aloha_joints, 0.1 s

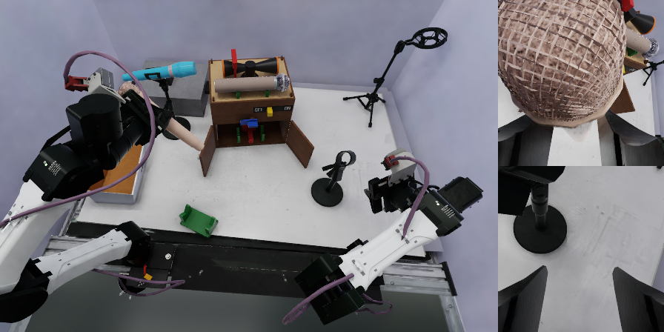R joints -56 40 47 -68 -56 -71, 179 -350 211, 84 26 -48, 40 -89 22, 60. L joints -33 43 68 -42 -26 -48, 234 212 370, 96 -10 -27, 9 -78 61, 34. Camera -188 -13 849, 53 2 -85, 7 -100 2
[-0.578, 0.753, 1.194, -0.738, -0.454, -0.835, 0.39, -0.971, 0.693, 0.824, -1.194, -0.985, -1.246, 0.69]

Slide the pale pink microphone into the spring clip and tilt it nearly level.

[-0.626, 0.703, 1.153, -0.774, -0.589, -0.953, 0.00, -1.010, 0.790, 0.668, -1.170, -1.082, -1.389, 0.70]
